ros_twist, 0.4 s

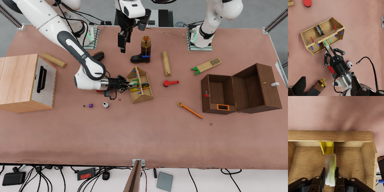R 462 -76 98, -23 78 -58, -96 -27 1, 21. L 402 -67 418, 26 -13 -96, 94 -19 28, 87. Camera 836 32 936, -32 -1 -95, -2 100 0

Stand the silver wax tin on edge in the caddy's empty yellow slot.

right_twist: {linear: {x: 0.000, y: 0.001, z: -0.011}, angular: {x: 0.00, y: 0.01, z: -0.01}}
right_gripper: {position: 0.000}
left_twist: {linear: {x: 0.000, y: 0.001, z: 0.002}, angular: {x: 0.00, y: 0.00, z: 0.00}}
left_gripper: {position: 0.087}
